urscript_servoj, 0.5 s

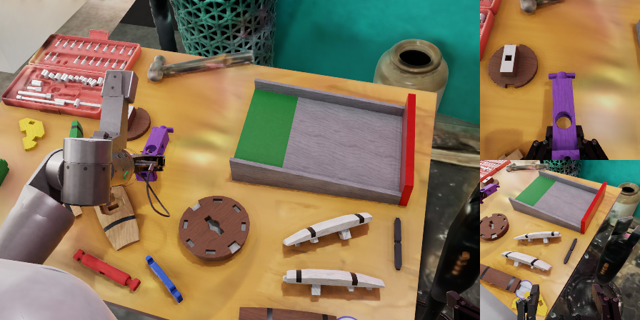R joints -43 20 53 -119 14 28 68, 274 -395 181, 69 43 -58, 45 -89 -12, 70. L joints -7 -2 21 -92 -29 52 39, 508 113 50, 66 1 -75, 4 -100 2, 28. Camera 12 -202 725, 60 17 -78, 19 -98 -8
servoj([-0.7480, 0.3543, 0.9281, -2.0690, 0.2407, 0.4863, 1.1912]) # right
rq_move(0) # right
servoj([-0.1177, -0.0374, 0.3725, -1.5996, -0.5060, 0.8997, 0.6795]) # left
rq_move(153) # left

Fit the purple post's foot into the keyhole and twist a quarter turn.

servoj([-0.6687, 0.5409, 0.6123, -2.0310, 0.3497, 0.5836, 1.1098]) # right
servoj([-0.2990, 0.4480, 0.8135, -1.7824, -0.3917, 0.9969, 0.3682]) # left
rq_move(255) # left
